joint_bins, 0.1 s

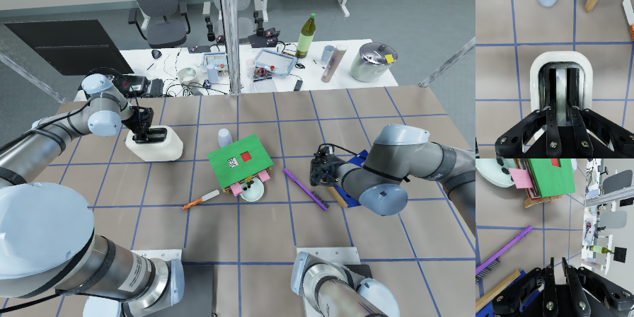R joints 68 -98 118 30 73 72, 449 -326 210, 67 3 -74, 74 3 67, 21. L joints -73 -111 -94 -65 90 107, 617 421 153, 1 0 -100, -100 -2 -1, 29. Camera 181 -34 810, 42 3 -91, -2 -100 -5

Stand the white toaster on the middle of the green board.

128 128 128 128 128 128 63 128 128 128 129 128 128 84
